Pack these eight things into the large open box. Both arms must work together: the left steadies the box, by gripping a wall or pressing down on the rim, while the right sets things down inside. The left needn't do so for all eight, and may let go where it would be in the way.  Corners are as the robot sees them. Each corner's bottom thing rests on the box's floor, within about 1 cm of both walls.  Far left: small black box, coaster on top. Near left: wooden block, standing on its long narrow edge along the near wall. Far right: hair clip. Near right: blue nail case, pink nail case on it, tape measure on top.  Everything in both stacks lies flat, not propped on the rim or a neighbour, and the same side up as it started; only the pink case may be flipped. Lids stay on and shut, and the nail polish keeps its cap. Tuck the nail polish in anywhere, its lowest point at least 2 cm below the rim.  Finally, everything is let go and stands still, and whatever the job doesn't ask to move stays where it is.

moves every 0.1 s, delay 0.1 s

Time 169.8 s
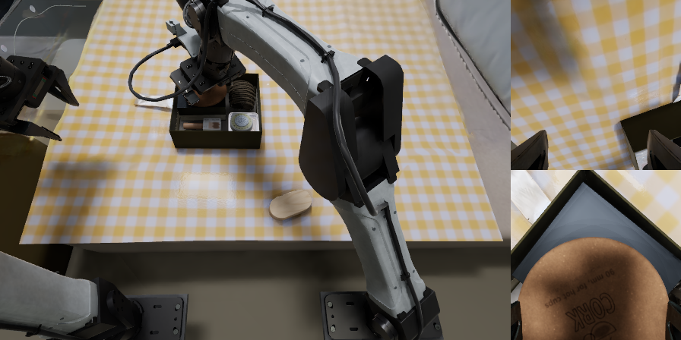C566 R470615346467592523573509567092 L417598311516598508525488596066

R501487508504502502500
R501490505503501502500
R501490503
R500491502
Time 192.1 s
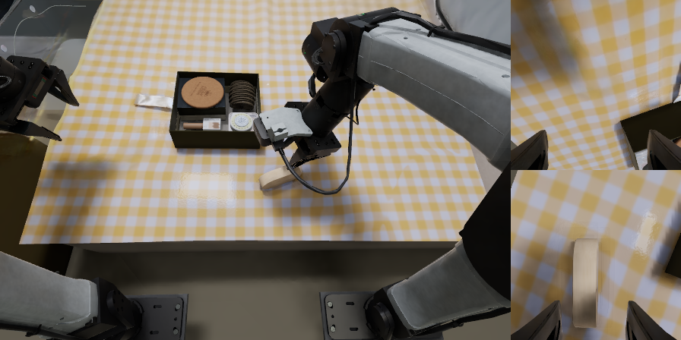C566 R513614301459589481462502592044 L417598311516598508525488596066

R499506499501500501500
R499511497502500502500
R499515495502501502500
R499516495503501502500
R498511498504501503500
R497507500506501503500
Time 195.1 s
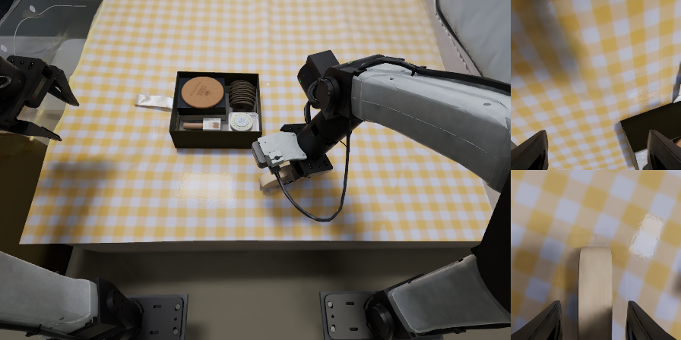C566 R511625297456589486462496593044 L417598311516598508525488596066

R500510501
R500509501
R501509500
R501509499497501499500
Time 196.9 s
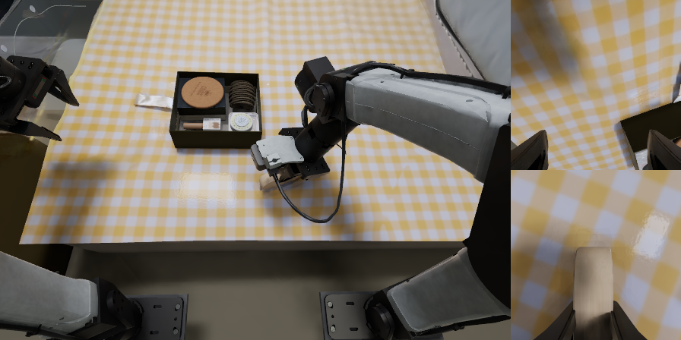C566 R511628297457589485463498593022 L417598311516598508525488596066

R500499500500500500491
R500488501
R500476501
R492461506500501501490
R486450510499503501490
R473449516497506503490
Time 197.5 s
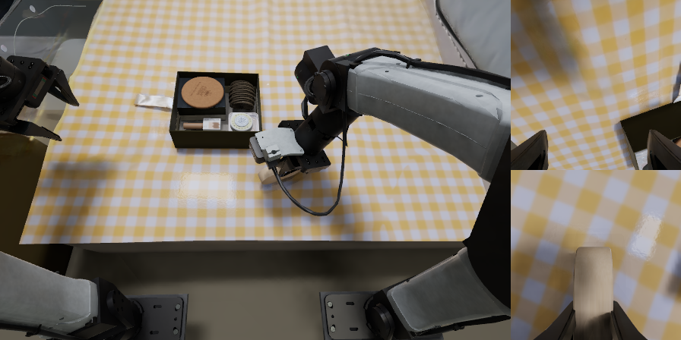C566 R509620301456589487463496593022 L417598311516598508525488596066

R462455518493509503490
R455465519489511503490
R455471520487513503490
R460473518488514503490
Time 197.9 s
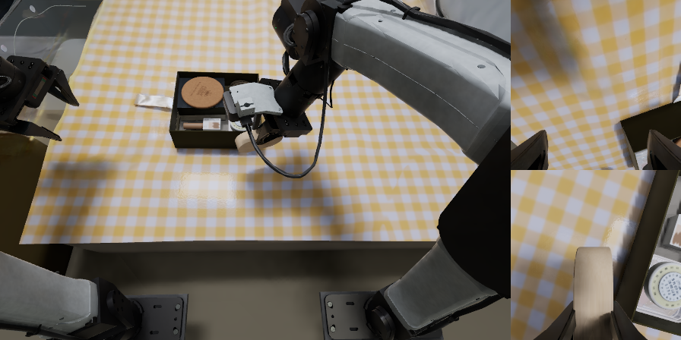C566 R495606311451587488470496595022 L417598311516598508525488596066

R464473516489513503490
R468476513489512503490
R466483514489511503490
R465489515488512503490
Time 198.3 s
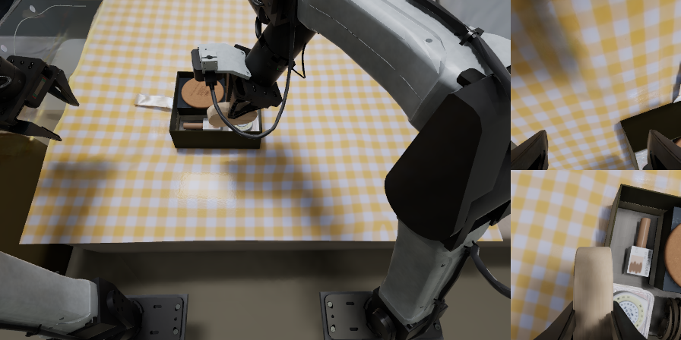C566 R484598319447584489480500598022 L417598311516598508525488596066

R465493515489511502490
R470501512489510501490
R476505508490508500490
R481508505491506500490
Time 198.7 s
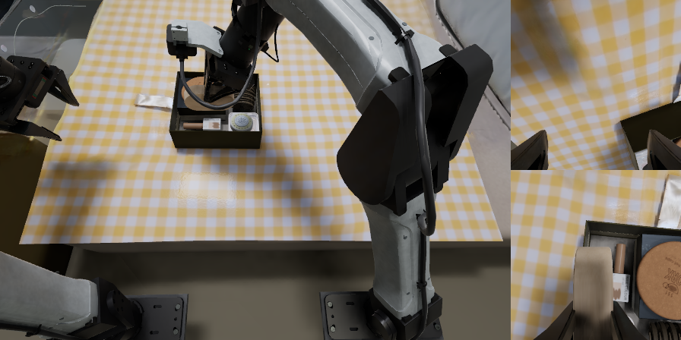C566 R475598326444582487488507599022 L417598311516598508525488596066

R484508504493505500490
R486506502494504500490
R488505501495503500490
R488504501496503500490
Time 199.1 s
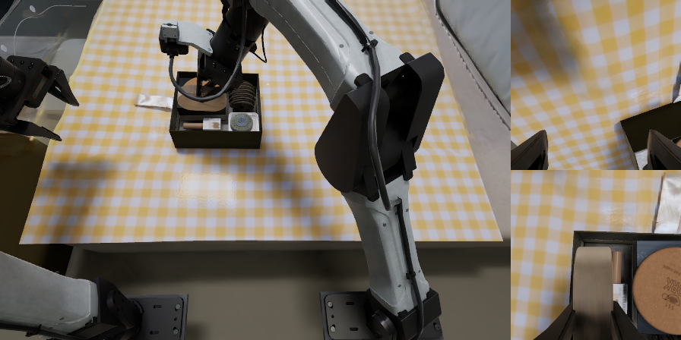C566 R471600328444582485492512599022 L417598311516598508525488596066

R490506500496502500490
R490506500496502500490
R490507501497502500490
R491505500497502501490
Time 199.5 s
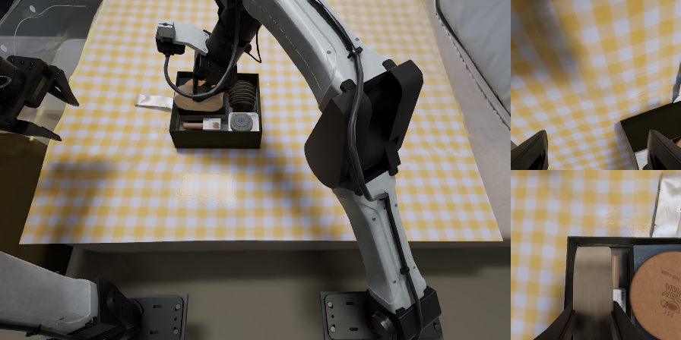C566 R469602329444582485493514599022 L417598311516598508525488596066

R492503498
R493501498
R494501498
R494501499
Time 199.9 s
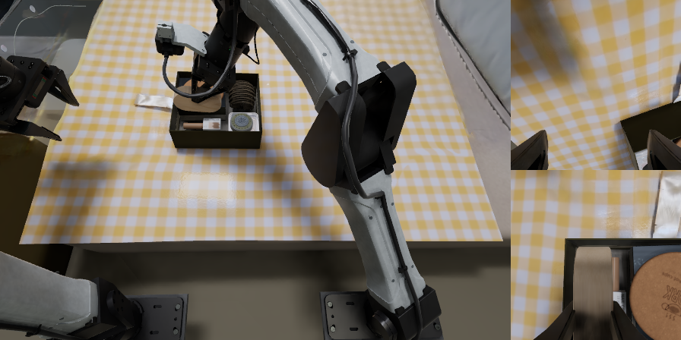C566 R469602329444581484494515599022 L417598311516598508525488596066

R494501499
R494501499
R496501500
R497501501
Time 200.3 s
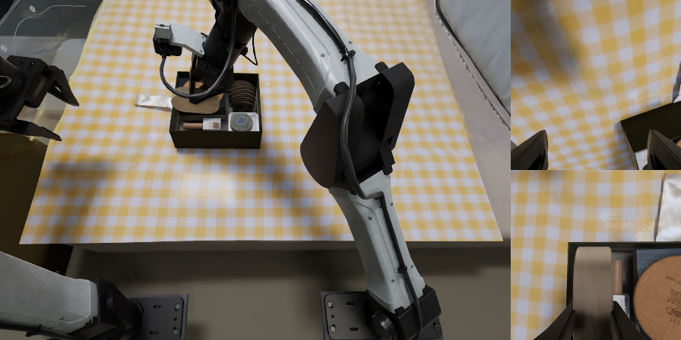C566 R468603328444581483494517598022 L417598311516598508525488596066

R499501503
R499501503
R500501502
hold
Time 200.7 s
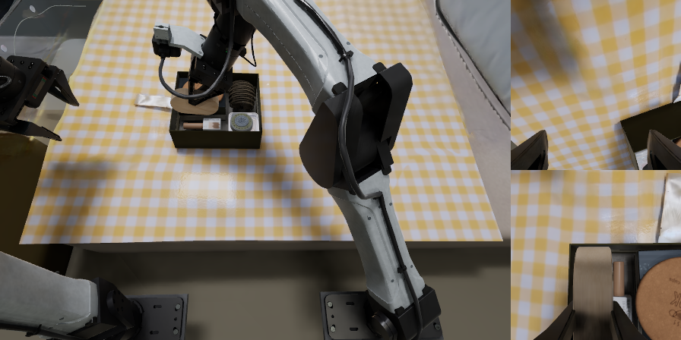C566 R468603328444581482495518598022 L417598311516598508525488596066

R500498502
R500498501
R501498501
R501498500
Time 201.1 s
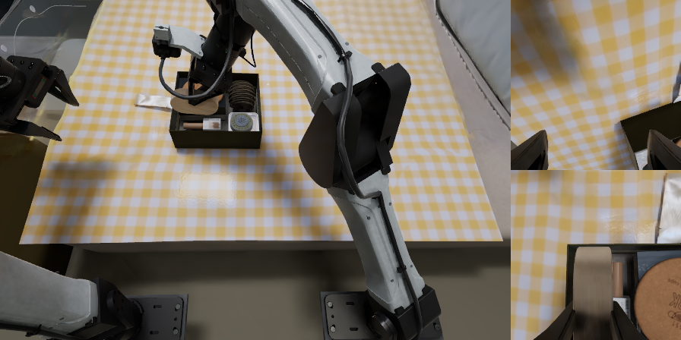C566 R467603329444581483495517598022 L417598311516598508525488596066

R501498500
R501498500
R501498499
R501498499
R501498499
R501498499
hold
R501498499
hold
R500509496498499497490
R500519493496499495490
R498531490494499494490
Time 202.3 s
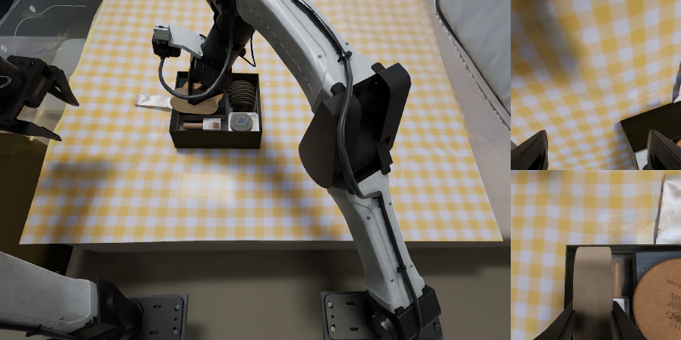C566 R467604329444581483495517598022 L417598311516598508525488596066

R497540489493498493490
R496531493496499494490
R494524499499499496490
R495527501499500496490
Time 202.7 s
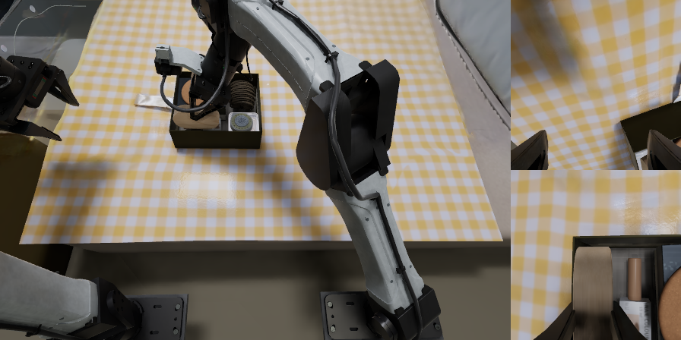C566 R466611325447582477493523597022 L417598311516598508525488596066

R497531500498500495490
R498534499497500494490
R498528500498500495490
R498527500498501495490
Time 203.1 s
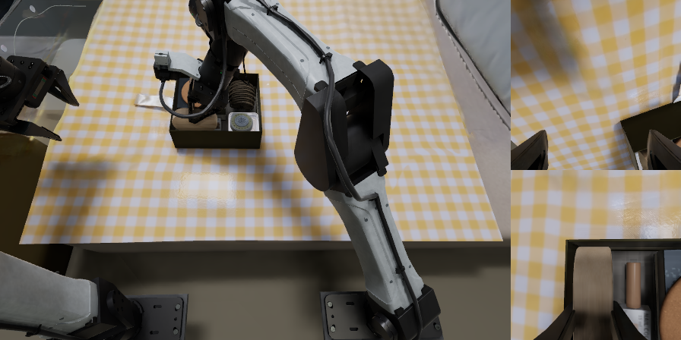C566 R465614325448582476493524597022 L417598311516598508525488596066

R499528499498501495490
R500528499498500495490
R499526500499500496490
R499524501499500496490
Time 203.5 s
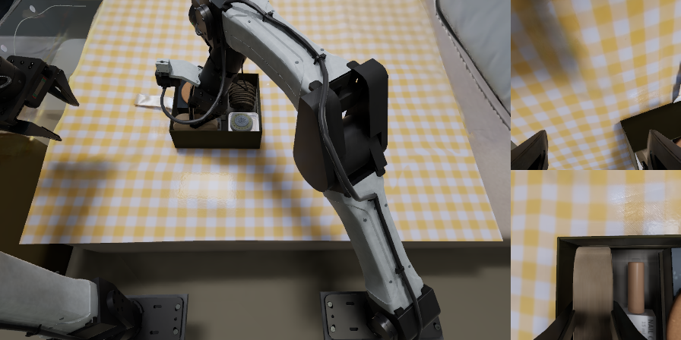C566 R465618325449582475494525597022 L417598311516598508525488596066

R500523500499500496490
R500519500499500496490
R500519499498500496490
R500517499499500496490
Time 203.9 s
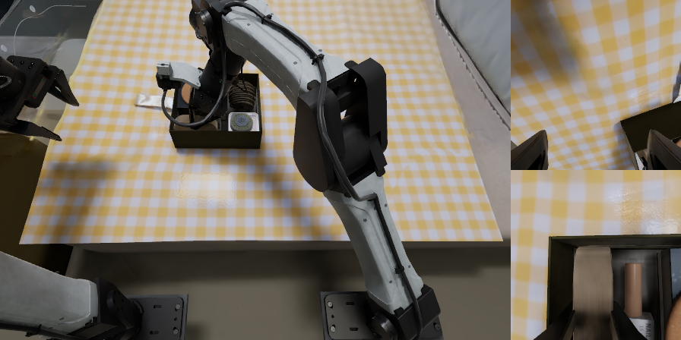C566 R465620325449582476494525597022 L417598311516598508525488596066

R500517499499500496490
R500517499498500496490
R501516498498500496490
R501512499498500497490
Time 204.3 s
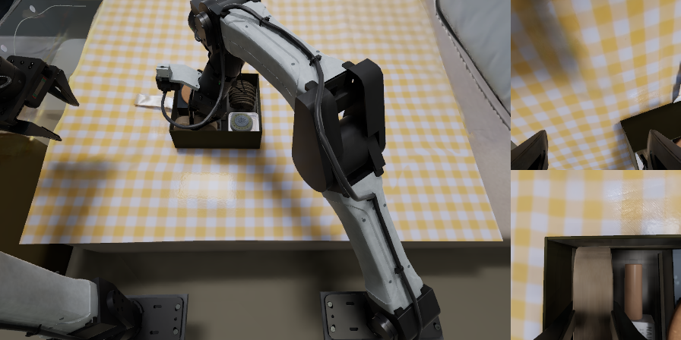C566 R465623325450583474494526596022 L417598311516598508525488596066

R501504500
R501498500
R500496500
R500496500
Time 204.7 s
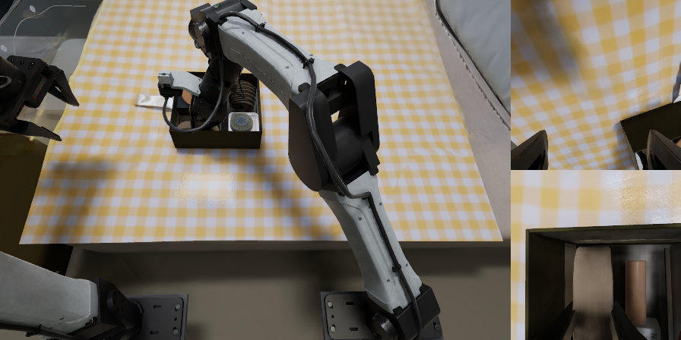C566 R465625325452584474495527596022 L417598311516598508525488596066

R500496500
R500496500
R500497500
R500496500
R500497500
R500497500
R501498500
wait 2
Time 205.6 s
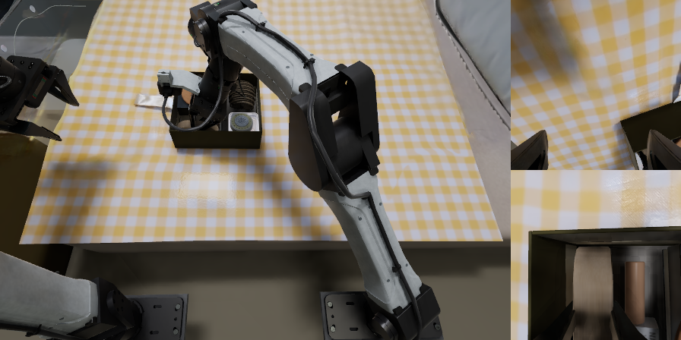C566 R465624325451584474495527596022 L417598311516598508525488596066

hold
hold
hold
R500500500501500500514
R500500500501500500509
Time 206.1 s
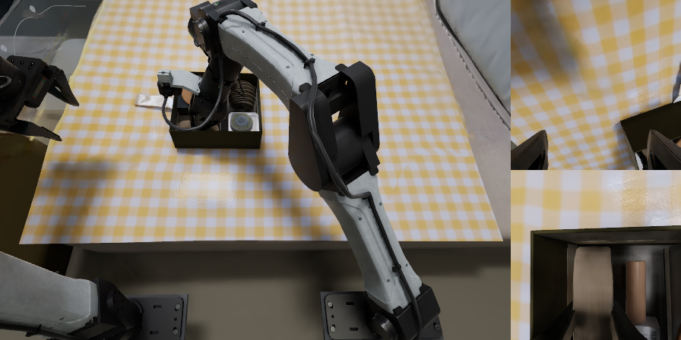C566 R465624325452584474495527596024 L417598311516598508525488596066

R500500500500500500505
hold
hold
hold
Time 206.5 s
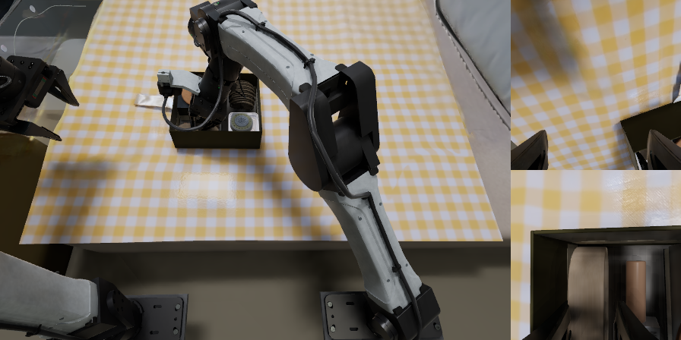C566 R465624324452584474495527596031 L417598311516598508525488596066

hold
R501489501502500501500
R501478502503500502500
R502460503505500504500
R503443504507500506500
R510439502508504508505
R517440498508507508505
R526449496508514508514
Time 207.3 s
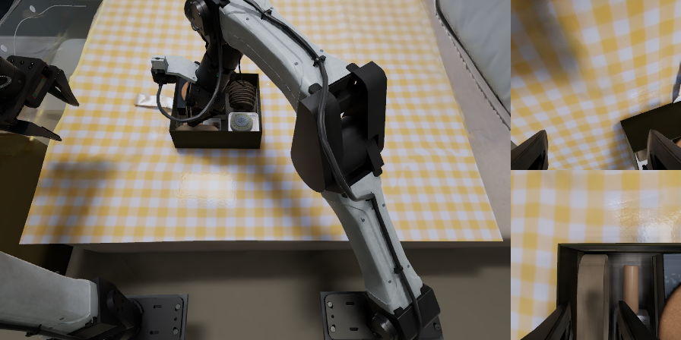C566 R467612323449583478495523597035 L417598311516598508525488596066

R528458503510519510512
R529469507511523511518
R527473512512524511512
R527473515513525511517
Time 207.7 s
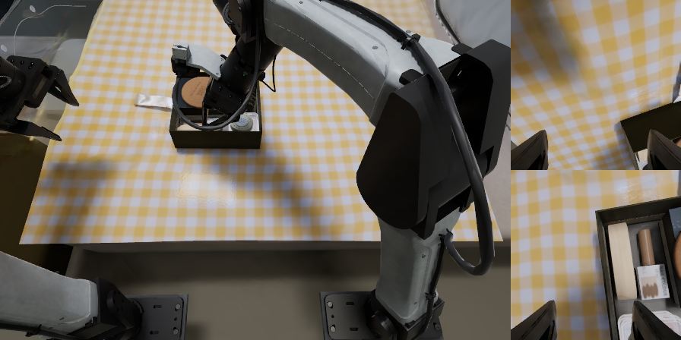C566 R478604318442581491513520597057 L417598311516598508525488596066

R527472516514525510512
R529471514514526510517
R529471514513525510512
R520475515511519508506
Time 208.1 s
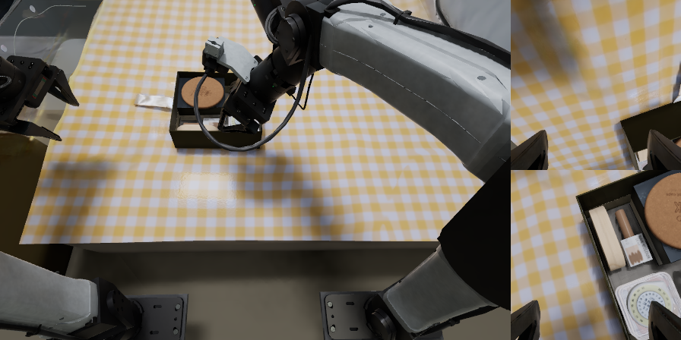C566 R488599317438578510534515593079 L417598311516598508525488596066

R518477516511517507512
R516481514510516506511
R519484510509515505506
R517481511509514505500
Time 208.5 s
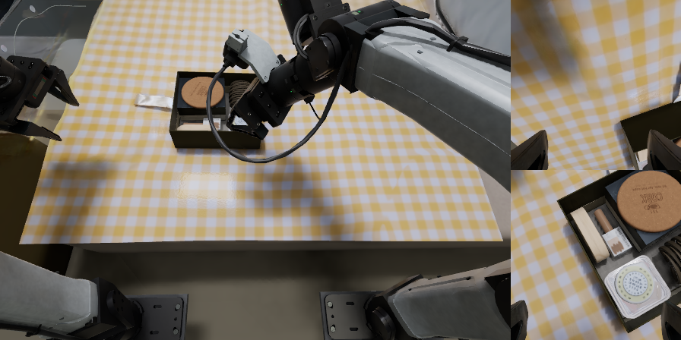C566 R494597317438575522547513587090 L417598311516598508525488596066

R512481512509510505500
R510484511509509504508
R510486510508508504508
R512486509508509503505
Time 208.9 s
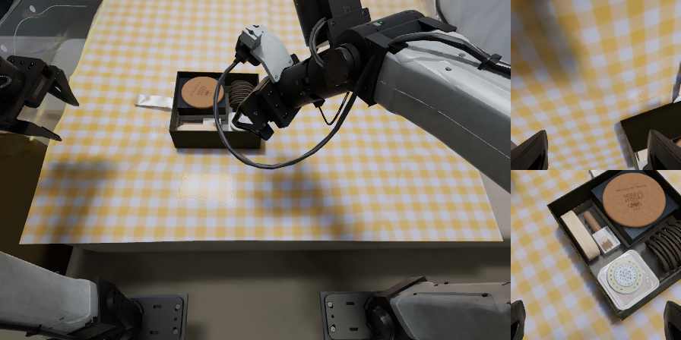C566 R496595318438573528553512584097 L417598311516598508525488596066

R512484510508509504500
R512483510509509504500
R511485510508508503500
R508486510508506503500
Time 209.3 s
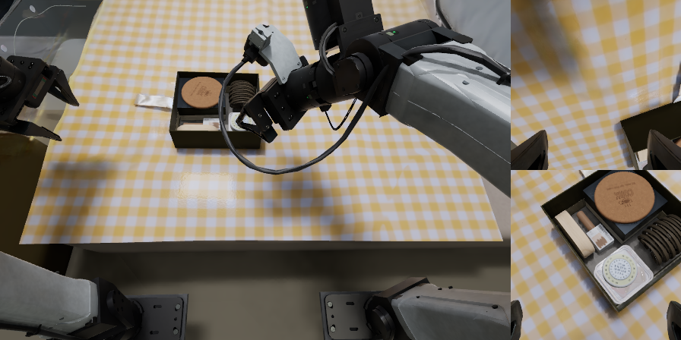C566 R499594317439572533558512581097 L417598311516598508525488596066

R506487511508504503500
R505489510507504502500
R504489510507503502500
R504488509507503502500
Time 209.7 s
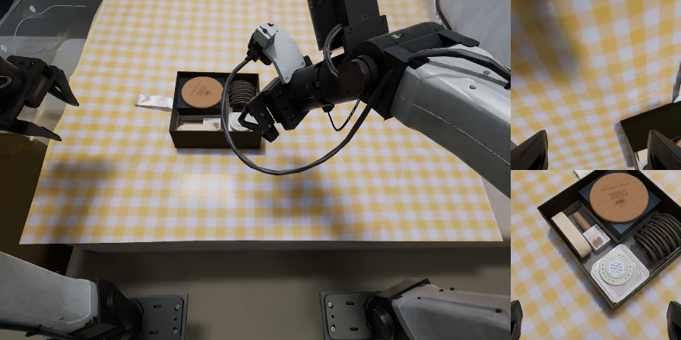C566 R500593318439572534559512580097 L417598311516598508525488596066

R503488509507503502500
R503489508507502502500
R502492506505502501500
R501497504
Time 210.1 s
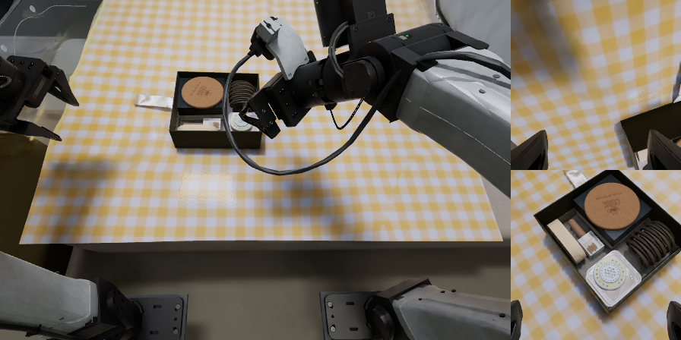C566 R500590319439569539560508579097 L417598311516598508525488596066

R500500502
hold
hold
hold
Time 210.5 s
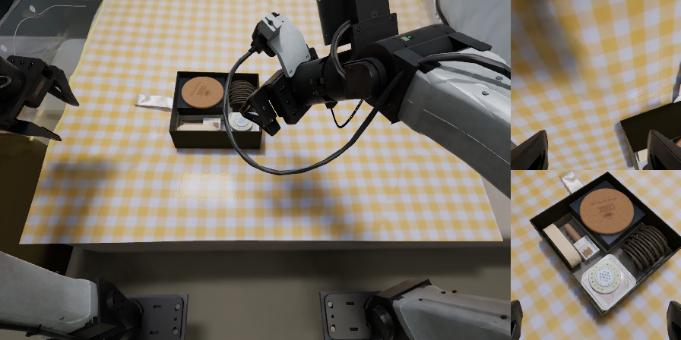C566 R501590320439568541561507579097 L417598311516598508525488596066

hold
hold
hold
hold
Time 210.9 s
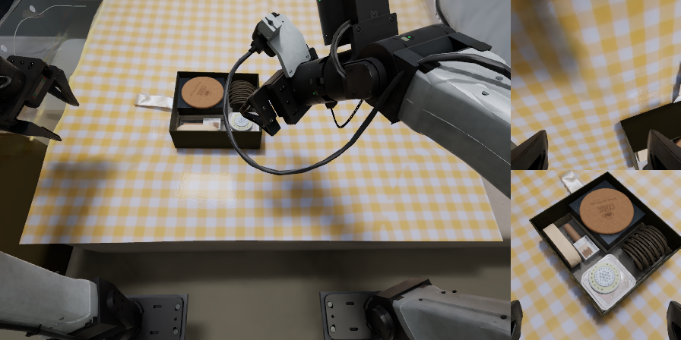C566 R501590320439568541561507579097 L417598311516598508525488596066

hold
hold
hold
hold
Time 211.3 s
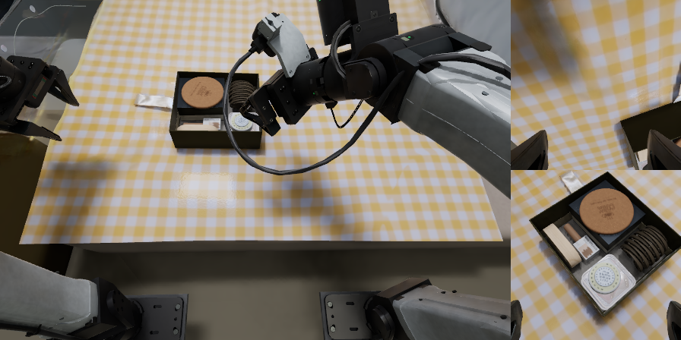C566 R501590320439568541561507579097 L417598311516598508525488596066

hold
hold
hold
hold
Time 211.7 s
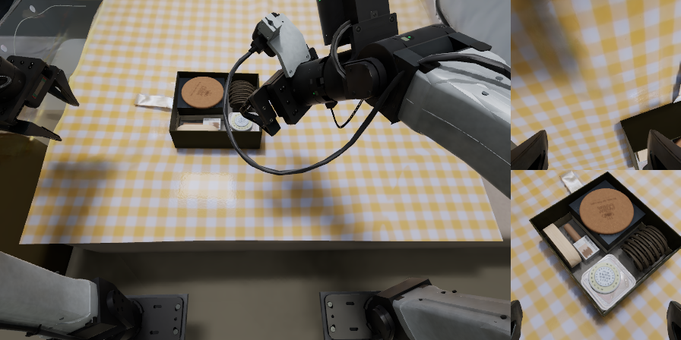C566 R501590320439568541561507579097 L417598311516598508525488596066

done
